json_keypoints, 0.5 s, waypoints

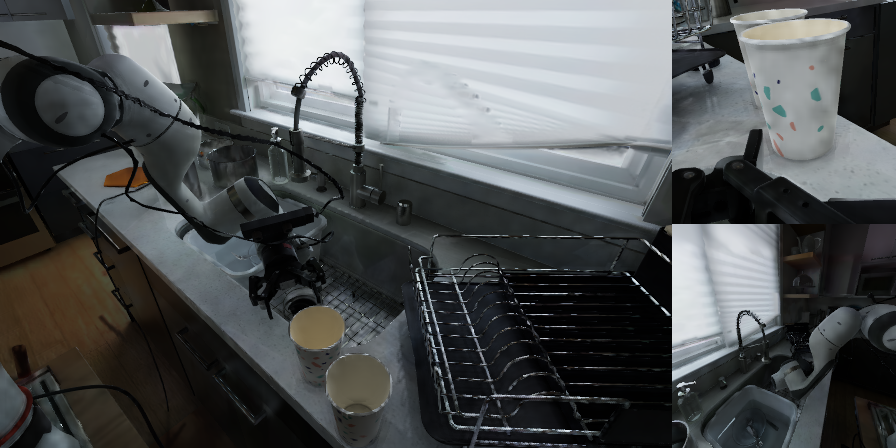R 426 -207 60, -51 -85 -11, -85 52 -11, 88. Camera 126 -572 537, 64 55 -53, 64 -77 -3
{"arm": {"points": [486.9, -104.1, 72.8, 471.7, -234.5, 65.3, 380.1, -178.5, 54.0]}}

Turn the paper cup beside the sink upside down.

{"arm": {"points": [488.6, -127.9, 53.4, 476.4, -258.9, 53.6, 382.5, -205.8, 53.4]}}
